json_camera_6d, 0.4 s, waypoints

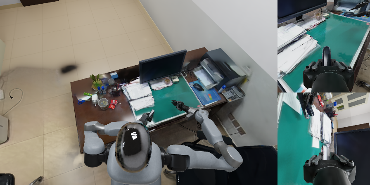R 311 85 1337, -63 -37 69, -14 -81 -56, 22. L 117 206 1369, 43 -20 88, 82 49 -29, 29. Camera 1357, 0 -52 -86
{"right": {"position": [0.311, 0.085, 1.337], "rotation": [-0.765, 0.450, -0.460, -0.140, -0.814, -0.564], "gripper": 0.022}, "left": {"position": [0.117, 0.206, 1.369], "rotation": [0.373, -0.850, -0.372, 0.824, 0.488, -0.289], "gripper": 0.029}}

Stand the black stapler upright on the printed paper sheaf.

{"right": {"position": [0.311, 0.085, 1.337], "rotation": [-0.765, 0.450, -0.461, -0.141, -0.815, -0.562], "gripper": 0.022}, "left": {"position": [0.117, 0.202, 1.366], "rotation": [0.369, -0.845, -0.386, 0.821, 0.491, -0.290], "gripper": 0.000}}
